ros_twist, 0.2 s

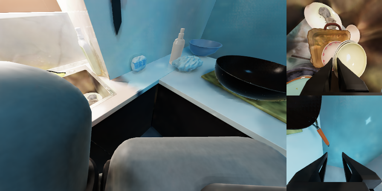R 215 -536 236, 49 -86 -13, 19 -4 98, 41. L 296 516 -42, 37 -44 -82, -18 -90 40, 12. Base. Camera 63 61 311, 70 -1 -72, -1 -100 0

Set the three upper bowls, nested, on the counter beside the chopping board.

right_twist: {linear: {x: 0.000, y: 0.000, z: 0.000}, angular: {x: 0.00, y: 0.00, z: 0.00}}
right_gripper: {position: 0.042}
left_twist: {linear: {x: -0.002, y: 0.001, z: 0.000}, angular: {x: 0.00, y: 0.00, z: 0.00}}
left_gripper: {position: 0.000}
cmd_vel: {linear: {x: 0.000, y: 0.000}, angular: {z: 0.00}}
